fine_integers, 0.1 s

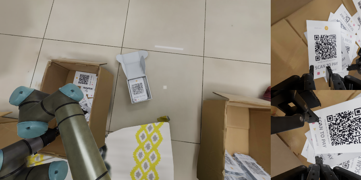R 493 268 57, -25 -35 -90, 78 47 -40, 0. L 426 346 62, 31 -28 -91, 62 -66 42, 27. Camera 548 -55 711, 14 1 -99, 2 -100 -1
49315,26829,5732,-14351,-26440,6738,0,42593,34610,6159,25404,10162,2682,2679

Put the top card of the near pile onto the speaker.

49870,27259,5848,-14065,-26875,6553,2,42799,34800,6287,25351,10516,2812,2684
